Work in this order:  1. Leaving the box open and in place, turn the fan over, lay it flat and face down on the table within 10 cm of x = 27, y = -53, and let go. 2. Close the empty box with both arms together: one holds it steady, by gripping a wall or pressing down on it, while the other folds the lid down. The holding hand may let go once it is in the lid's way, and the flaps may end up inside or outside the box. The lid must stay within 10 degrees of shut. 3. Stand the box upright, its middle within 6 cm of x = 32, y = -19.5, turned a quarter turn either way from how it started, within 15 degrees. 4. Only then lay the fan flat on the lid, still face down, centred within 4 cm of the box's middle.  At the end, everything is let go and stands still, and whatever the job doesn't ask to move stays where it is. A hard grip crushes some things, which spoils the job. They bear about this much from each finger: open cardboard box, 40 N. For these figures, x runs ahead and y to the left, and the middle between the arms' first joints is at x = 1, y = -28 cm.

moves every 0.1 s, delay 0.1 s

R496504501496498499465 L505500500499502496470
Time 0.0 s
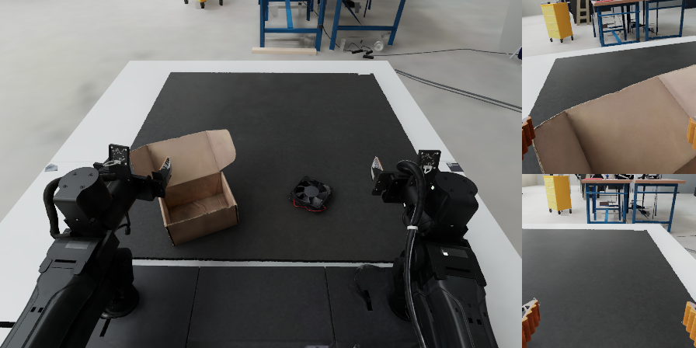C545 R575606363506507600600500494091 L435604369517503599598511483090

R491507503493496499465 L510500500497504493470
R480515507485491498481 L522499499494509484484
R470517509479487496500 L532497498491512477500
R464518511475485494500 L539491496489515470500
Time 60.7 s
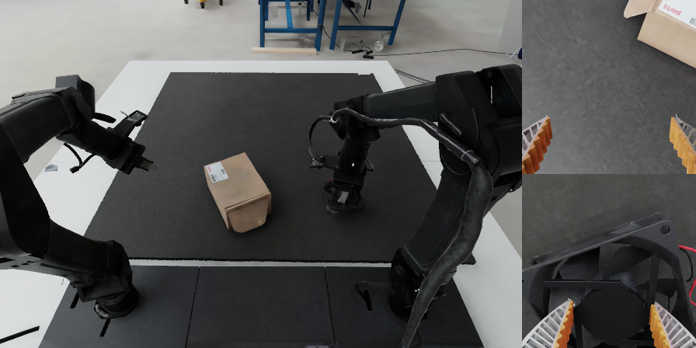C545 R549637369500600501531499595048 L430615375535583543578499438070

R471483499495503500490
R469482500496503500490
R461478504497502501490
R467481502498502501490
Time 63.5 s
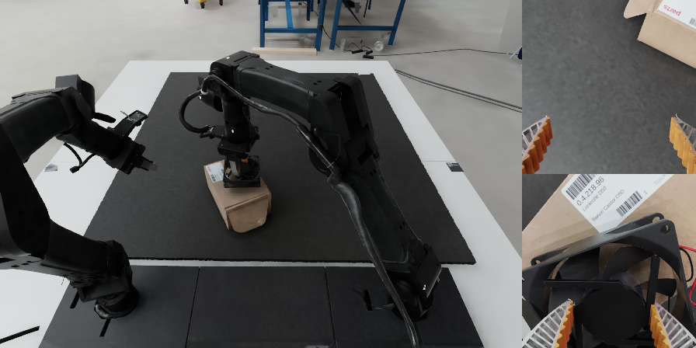C545 R486624378500600498534502594048 L430615375535583543578499438070

R493499500
R497498499
R499498498
R498497499
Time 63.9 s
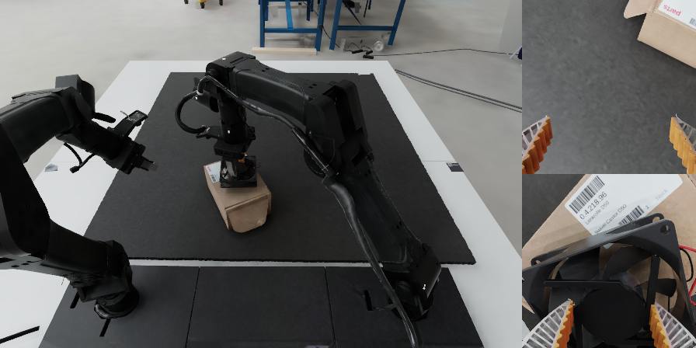C545 R485624379500600498534502594048 L430615375535583543578499438070

R498497499
R498497499
hold
hold
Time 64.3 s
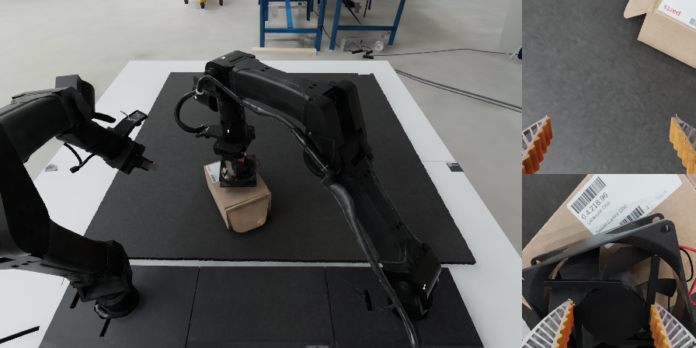C545 R484624378500600498533501594048 L430615375535583543578499438070

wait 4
R499503501
R498506502
R498508502
R497510503
R497510503
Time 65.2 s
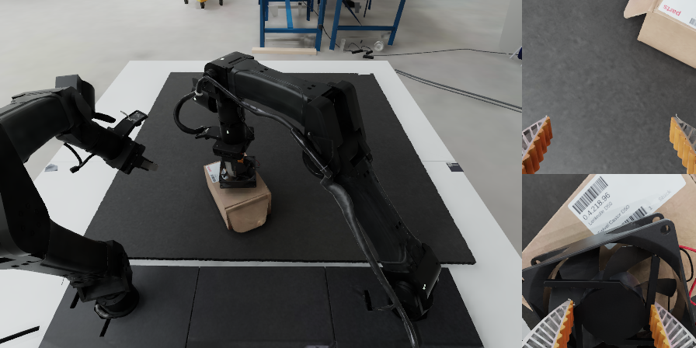C545 R484624378500600498533501594048 L430615375535583543578499438070

R497511503
R498513502
R498512502
R499510501
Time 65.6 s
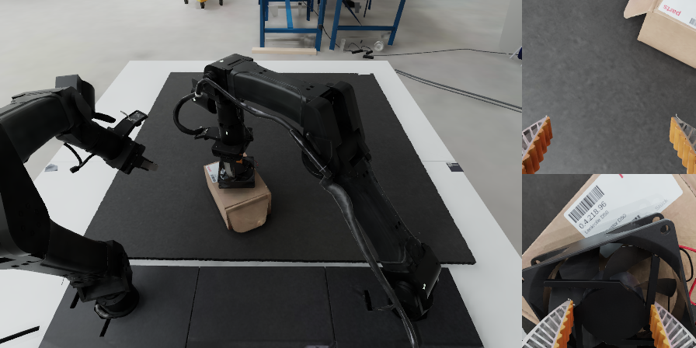C545 R483626379500600499533501594048 L430615375535583543578499438070

R500508501
R500505501
R500505500
R500505500
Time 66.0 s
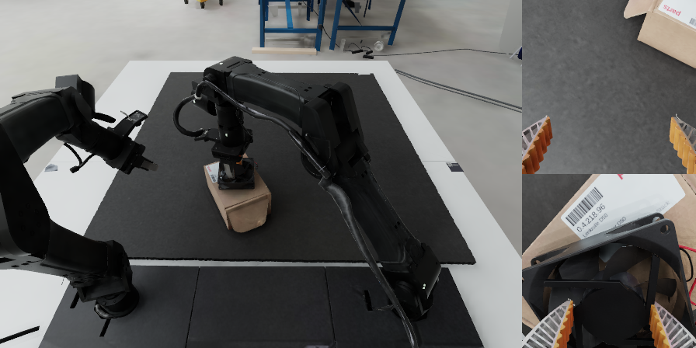C545 R483627379500600499533501594048 L430615375535583543578499438070

R500504500
R500503500
R500502500
R501502500500501499514
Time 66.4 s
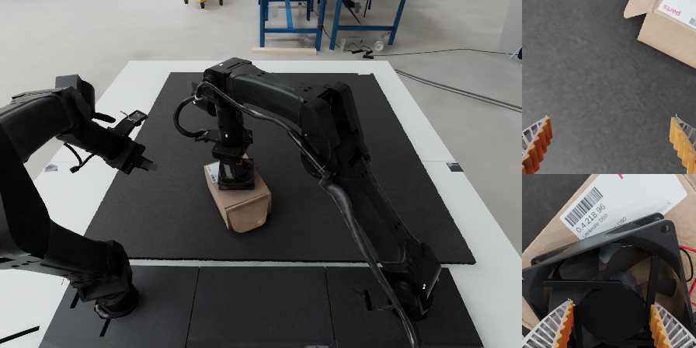C545 R483627379500600499533501594048 L430615375535583543578499438070

R501502499500501499512
R501502499500500499511
hold
hold
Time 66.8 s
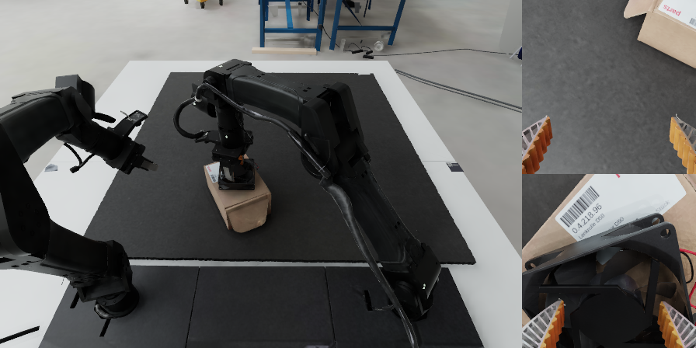C545 R483628380501600499534500594059 L430615375535583543578499438070

hold
R500496499500500501500
R500493499501500502500
R500486499503500503500
R500478500504500505500
R500471499506500507500
R500464499507500508500
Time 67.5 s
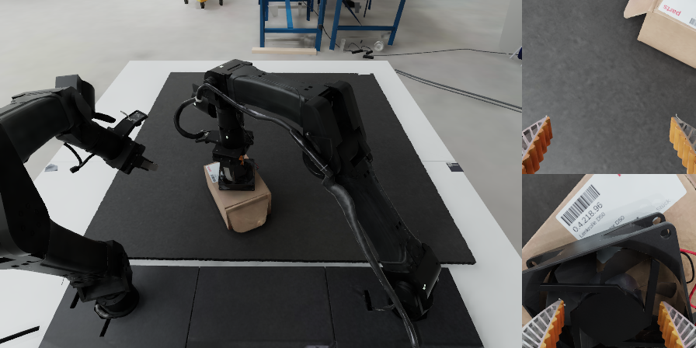C545 R484628379500600500534500594059 L430615375535583543578499438070

R504460498509500511500
R507458497511500513500
R519464493510500512500
R526466495511500512500
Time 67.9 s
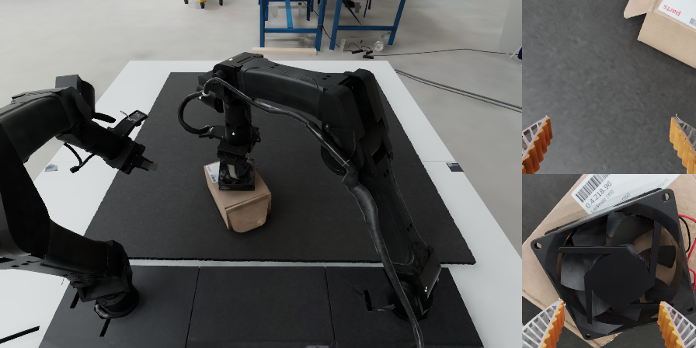C545 R488621375495600505534497594059 L430615375535583543578499438070

R524472498510500511500
R525475501509500510500
R522479502508499510500
R521482500506499508500
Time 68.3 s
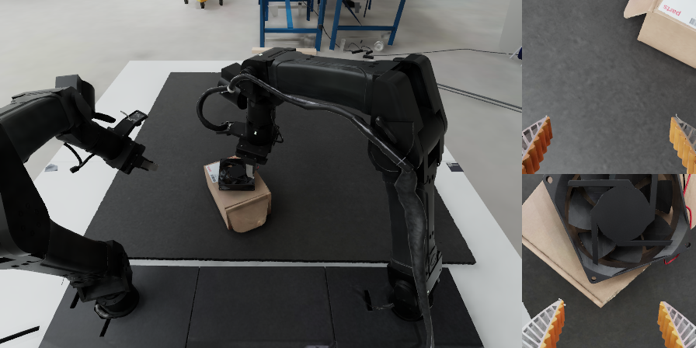C545 R497617371491599510535494594059 L430615375535583543578499438070

R518482500506498508500
R513482501506498508500
R508483501505498507500
R506484502504498506500
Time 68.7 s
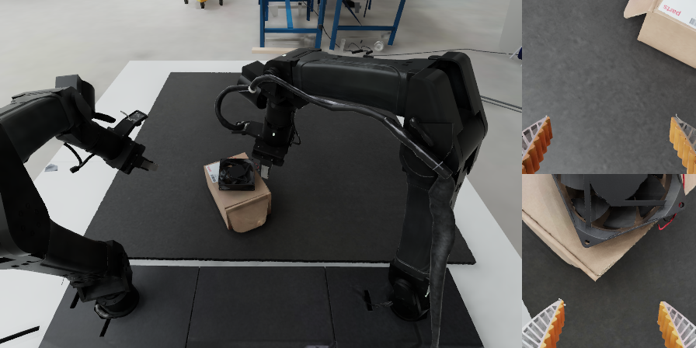C545 R505615370488599512535493593059 L430615375535583543578499438070

R505485502504499506500
R507486501504499505500
R507486500504499505500
R506484501504499506500
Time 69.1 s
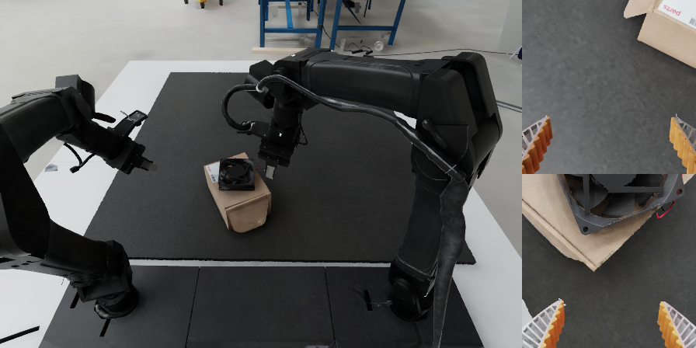C545 R507614369487598513535492593059 L430615375535583543578499438070

R506485501504499506500
R504486502503499505500
R501487502503499505500
R499488503503499505500
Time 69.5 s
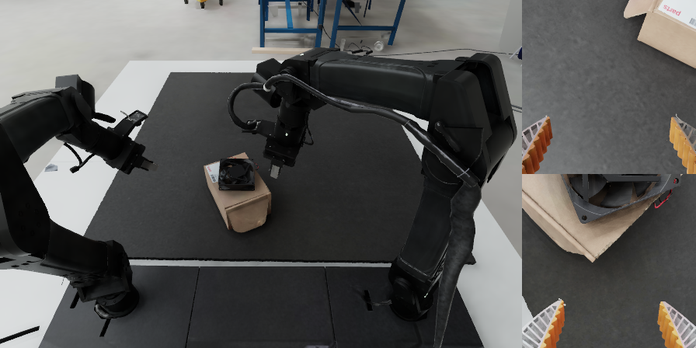C545 R509614368486598514535492593059 L430615375535583543578499438070

R499488503503499505500
R499488503503499504500
R499487503503500504500
R498488502503500504500
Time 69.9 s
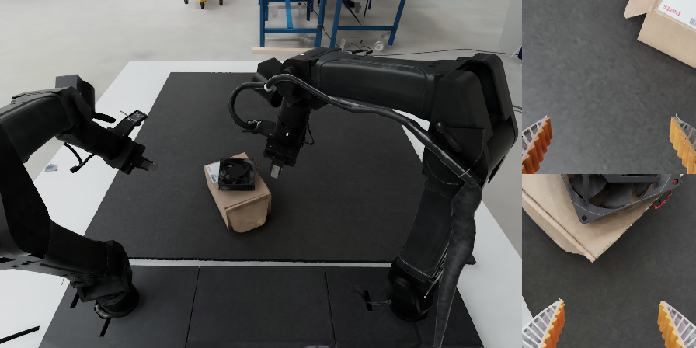C545 R509613369485598514534492594059 L430615375535583543578499438070

R498491502502500503500
R498495502
R499498502
R498499502
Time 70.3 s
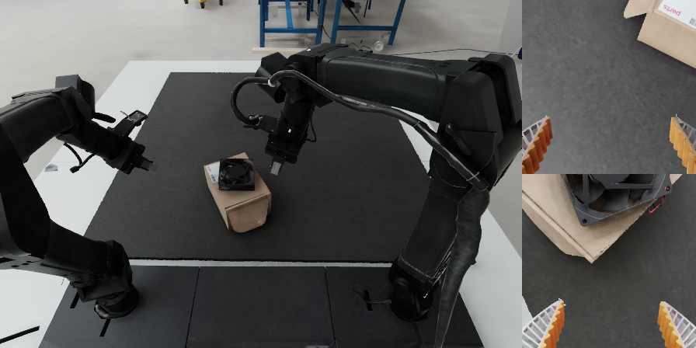C545 R509611369482597516535491593059 L430615375535583543578499438070

R498499502
R498499502
R499499501
R499500501
hold
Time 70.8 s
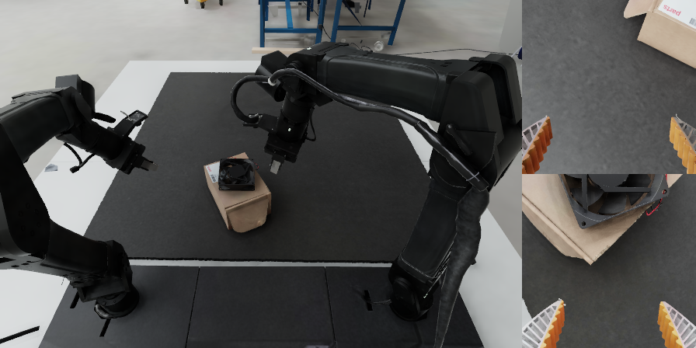C545 R509610369482597517535491593059 L430615375535583543578499438070

hold
R500502500
R500503500
R500503500
R500503500
R500503500
R500502499
R500502500
hold
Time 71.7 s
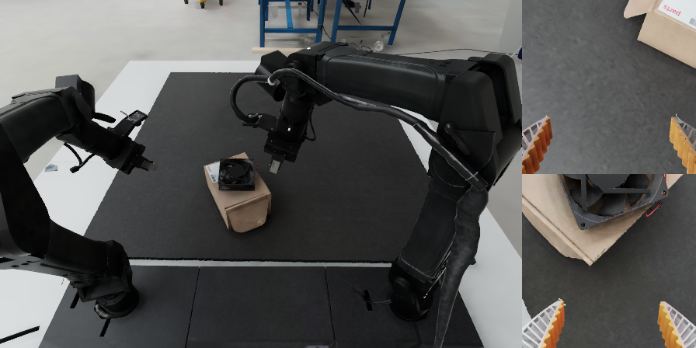C545 R509610369482597516535491593059 L430615375535583543578499438070

hold
hold
hold
hold
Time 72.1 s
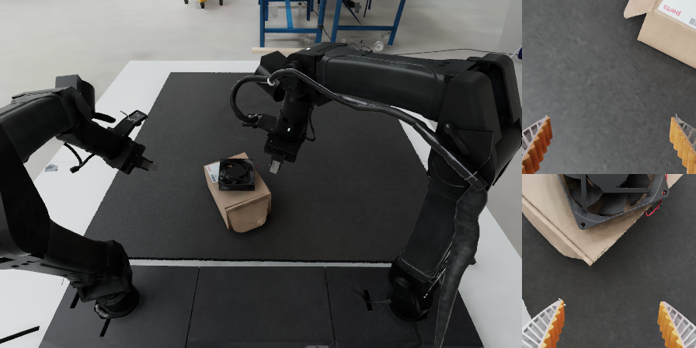C545 R509611369482597516535491593059 L430615375535583543578499438070

hold
hold
hold
hold
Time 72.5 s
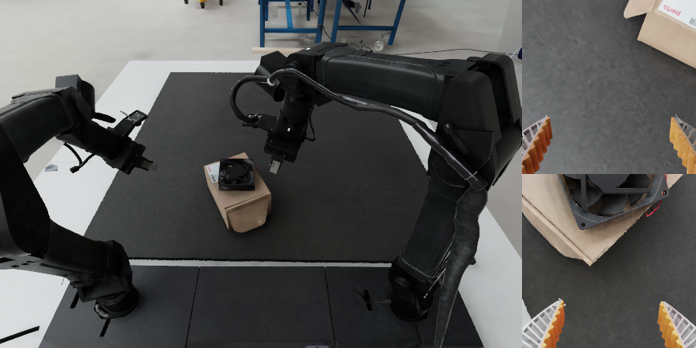C545 R509611369482597516535491593059 L430615375535583543578499438070

hold
hold
hold
hold
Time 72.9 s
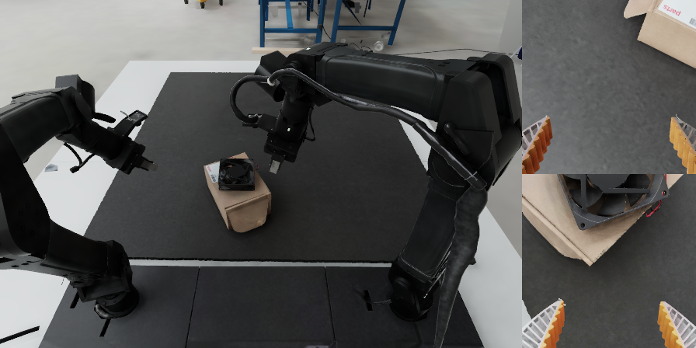C545 R509611369482597516535491593059 L430615375535583543578499438070

done
